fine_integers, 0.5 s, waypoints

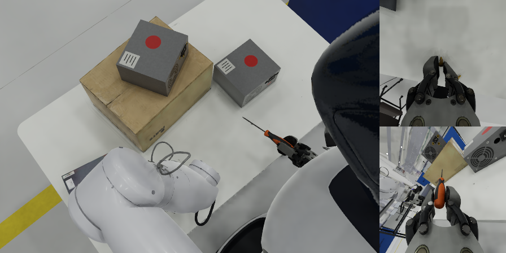R 217 -177 114, 97 24 7, 21 -64 -74, 24. L 311 122 26, 20 5 -98, 27 -96 0, 9. Camera 145 224 1082, 27 -23 -93, -66 -76 0
21729,-17699,11405,-16678,5156,-16046,2399,31131,12204,2593,-30700,-4270,-3267,897

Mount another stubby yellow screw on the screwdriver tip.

21734,-17696,11411,-16668,5148,-16049,0,36585,-5010,10313,-32808,-4512,-4639,124
